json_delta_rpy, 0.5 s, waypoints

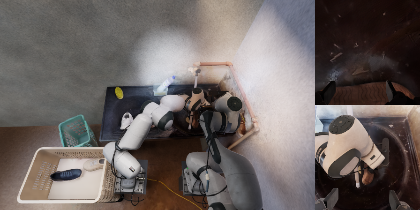R 348 -302 261, 46 0 -89, 0 -100 0, 89. L 508 -350 -82, 1 -33 -94, -100 5 -2, 89. Camera -184 33 1157, 52 2 -85, 3 -100 0

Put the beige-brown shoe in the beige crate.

{"left": {"position": {"x": -5.5, "y": -6.3, "z": -28.5}, "rotation": {"roll": 0.5, "pitch": 0.3, "yaw": 0.7}, "grip": 1.00}}
